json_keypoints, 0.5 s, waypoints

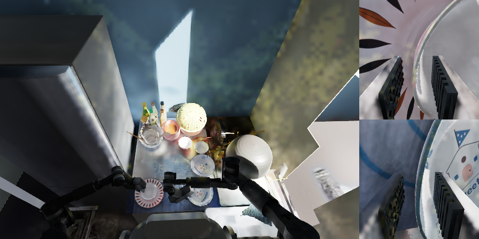R 356 -83 37, 15 -43 -89, 30 -84 46, 24. L 405 225 54, -6 -36 -93, -16 -92 37, 24. Camera -48 8 1262, 66 -4 -75, -5 -100 1
{"right": {"points": [337.8, -31.4, 143.9, 349.8, -65.2, 27.3, 362.9, -101.8, 47.5]}, "left": {"points": [412.1, 268.1, 165.7, 401.1, 204.6, 62.2, 408.1, 244.5, 46.1]}}

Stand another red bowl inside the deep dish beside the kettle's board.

{"right": {"points": [341.0, -23.2, 184.2, 353.1, -52.1, 65.7, 368.9, -93.8, 87.9]}, "left": {"points": [413.6, 295.7, 202.0, 401.1, 224.6, 102.7, 409.4, 271.5, 81.7]}}
